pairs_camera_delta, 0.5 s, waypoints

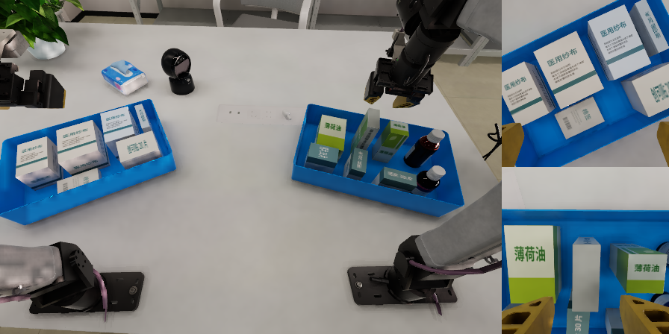R 301 -149 546, 7 33 94, 97 21 -15, 45. L -407 -118 446, -2 14 99, 100 -2 2, 94. Camera 540, 1 -58 -82

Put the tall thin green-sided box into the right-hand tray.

R: position x=+11 y=+25 z=-77 rotation rx=+7.6 ry=-7.0 rz=-11.3 grip=+50 | L: position x=-1 y=+0 z=+1 rotation rx=-0.7 ry=-0.5 rz=-0.1 grip=+1
